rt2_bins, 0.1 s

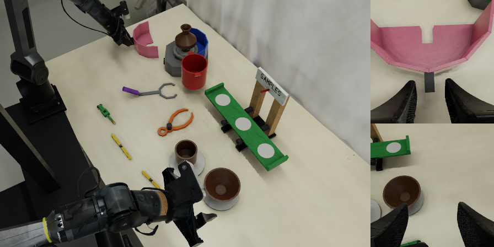R 212 -335 216, 73 -13 -67, -18 -98 0, 55. L 362 417 52, 48 -13 -87, -25 -97 1, 32. Camera 48 -518 870, 30 48 -82, 85 -52 1

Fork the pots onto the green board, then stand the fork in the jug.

0 128 128 128 128 128 128 111 120 118 136 119 132 131 169
